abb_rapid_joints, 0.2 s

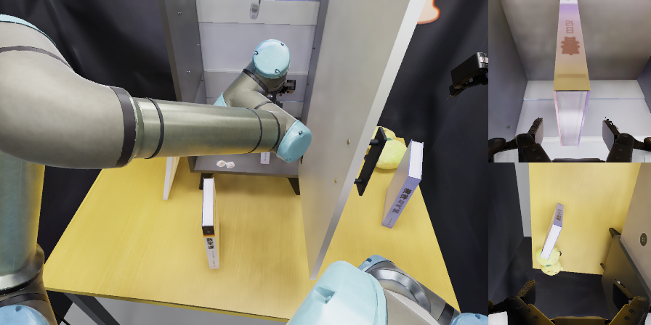R joints 46 -127 110 -96 -71 -40, 377 -417 580, 49 -1 -87, 0 100 -1, 87. L joints 38 -62 91 -152 -58 -38, 680 -61 377, 70 -4 -71, 6 100 1, 70. Camera -116 -4 908, 69 1 -73, 2 -100 0
T_ROB_R: MoveAbsJ [45.7,-126.9,110.1,-96.0,-70.7,-39.8], vmax, fine, tool0;
T_ROB_R: g_MoveTo 87.4;
T_ROB_L: MoveAbsJ [38.3,-61.9,90.6,-152.4,-58.5,-37.6], vmax, fine, tool0;
T_ROB_L: g_MoveTo 69.6;

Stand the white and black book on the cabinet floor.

T_ROB_L: MoveAbsJ [37.9,-63.6,90.5,-150.7,-58.2,-38.1], vmax, fine, tool0;
T_ROB_L: g_MoveTo 70.3;
